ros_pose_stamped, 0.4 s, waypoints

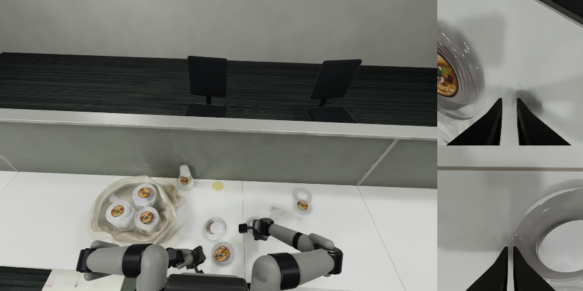R 364 -224 20, 1 0 -100, 100 1 1, 5. L 232 60 21, 20 -40 -89, -39 80 -45, 14. Camera -101 -22 1197, 69 3 -72, 6 -100 2
right_pose: {position: {x: 0.3638, y: -0.2241, z: 0.0195}, orientation: {x: 0.703, y: 0.711, z: 0.004, w: 0.006}}
right_gripper: {position: 0.0048}
left_pose: {position: {x: 0.2318, y: 0.0602, z: 0.0210}, orientation: {x: -0.219, y: 0.948, z: -0.224, w: 0.055}}
left_gripper: {position: 0.0142}

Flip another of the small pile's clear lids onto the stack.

right_pose: {position: {x: 0.3607, y: -0.2240, z: 0.0166}, orientation: {x: 0.704, y: 0.710, z: 0.000, w: 0.002}}
right_gripper: {position: 0.0000}
left_pose: {position: {x: 0.2302, y: 0.0533, z: 0.0229}, orientation: {x: -0.216, y: 0.952, z: -0.212, w: 0.047}}
left_gripper: {position: 0.0000}
